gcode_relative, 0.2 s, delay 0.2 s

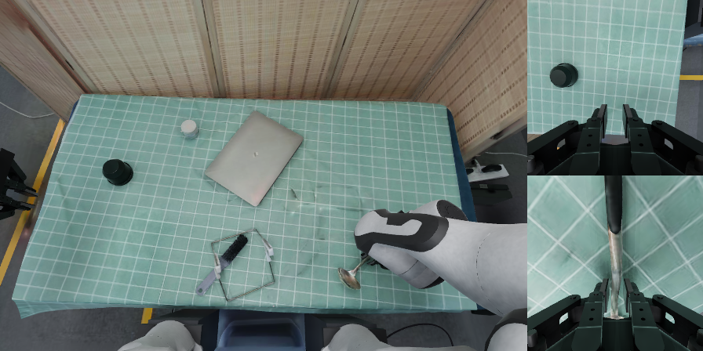R 247 -311 29, -17 17 -97, -72 -69 0, 18. L 322 493 323, 4 -3 -100, -100 2 -4, 19. Camera 164 6 885, 36 0 -93, 2 -100 1

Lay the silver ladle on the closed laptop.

T1 G91 G1 X-0.1 Y-0.6 Z0.4 A0.0 B0.0 C0.0 S0.1
